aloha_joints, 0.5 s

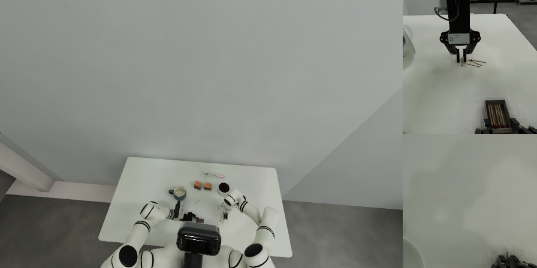R joints 42 96 -136 -74 53 72 141, 295 -207 9, 1 0 -100, -100 6 -1, 10. L joints -67 -122 -98 35 75 -68 158, 251 -17 16, -6 -78 -62, -100 8 1, 31. Camera -43 -13 1319, 62 -3 -79, -1 -100 3
[-1.163, -2.121, -1.706, 0.613, 1.309, -1.182, 2.755, 0.51, 0.731, 1.675, -2.371, -1.286, 0.929, 1.252, 2.469, 0.16]

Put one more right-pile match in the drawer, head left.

[-1.163, -2.121, -1.706, 0.613, 1.309, -1.182, 2.755, 0.48, 0.735, 1.685, -2.370, -1.253, 0.938, 1.242, 2.449, 0.00]
